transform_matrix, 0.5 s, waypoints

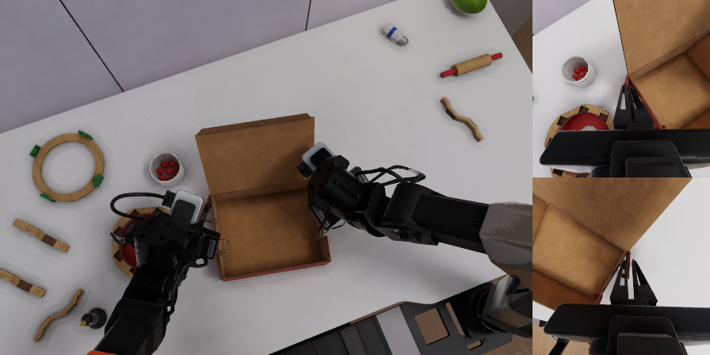R 308 -110 64, 48 12 -87, 31 -95 4, 9. L 349 99 68, 58 -50 -64, -66 -75 -1, 2. Camera 171 51 843, 24 -9 -97, -36 -93 0
right matrix: 0.820 0.308 0.482 0.308 0.286 -0.950 0.121 -0.110 0.496 0.039 -0.868 0.064; gripper: 0.009
left matrix: 0.476 -0.662 0.579 0.349 -0.432 -0.749 -0.502 0.099 0.766 -0.011 -0.642 0.068; gripper: 0.002

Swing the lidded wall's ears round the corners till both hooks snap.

right matrix: 0.825 0.251 0.506 0.314 0.223 -0.968 0.115 -0.106 0.519 0.018 -0.855 0.093; gripper: 0.024
left matrix: 0.477 -0.661 0.580 0.350 -0.430 -0.751 -0.501 0.100 0.766 -0.011 -0.642 0.068; gripper: 0.000
